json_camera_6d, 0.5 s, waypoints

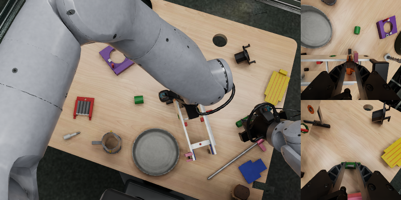R 288 56 929, -23 -19 96, 89 -44 13, 22. L 86 -13 873, -10 12 99, -28 -96 9, 19. Camera 937, 0 -29 -96
{"right": {"position": [0.288, 0.056, 0.929], "rotation": [-0.397, -0.878, -0.268, 0.888, -0.441, 0.127], "gripper": 0.022}, "left": {"position": [0.086, -0.013, 0.873], "rotation": [-0.955, 0.267, -0.131, -0.280, -0.956, 0.092], "gripper": 0.019}}

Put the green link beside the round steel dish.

{"right": {"position": [0.287, 0.056, 0.929], "rotation": [-0.397, -0.879, -0.265, 0.888, -0.440, 0.130], "gripper": 0.000}, "left": {"position": [0.085, -0.012, 0.877], "rotation": [-0.955, 0.266, -0.132, -0.279, -0.956, 0.091], "gripper": 0.000}}
